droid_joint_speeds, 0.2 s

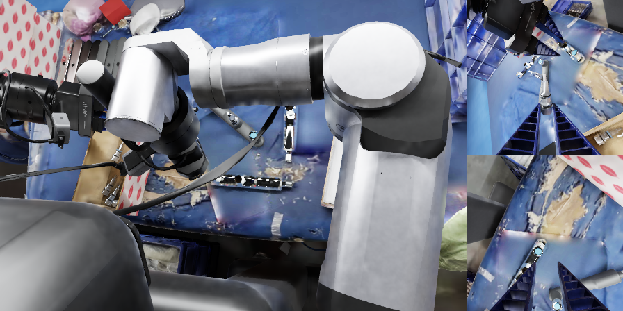R joints -96 -31 70 -101 -98 81 -118, 263 63 105, -19 20 -96, 87 50 -7, 33. L joints -73 91 -83 -93 -16 -63 61, 343 183 159, -9 -84 -53, -67 44 -60, 19. Camera 143 -204 707, 21 30 -93, 6 -96 -29

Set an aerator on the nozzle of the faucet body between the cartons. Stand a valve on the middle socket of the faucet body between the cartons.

[-0.01, -0.28, -0.21, -0.36, 0.25, -0.28, -0.14, 0.68, 0.00, 0.00, 0.00, 0.00, 0.00, 0.00, 0.00, 1.00]
